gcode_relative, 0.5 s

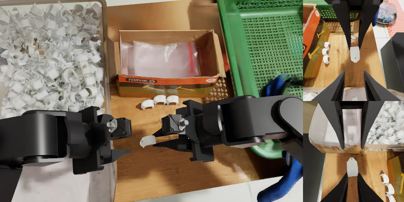R 473 -24 128, 1 74 -67, 100 -1 0, 15. L 472 42 134, 2 -75 -66, -100 -2 -1, 32. Camera 373 56 709, 29 -12 -95, -10 -99 9

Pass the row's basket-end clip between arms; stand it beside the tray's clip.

T1 G91 G1 X0.7 Y0.4 Z-0.4 A-0.1 B0.1 C0.1 S0.0
T2 G91 G1 X-0.1 Y0.1 Z0.4 A0.0 B0.0 C0.0 S32.8
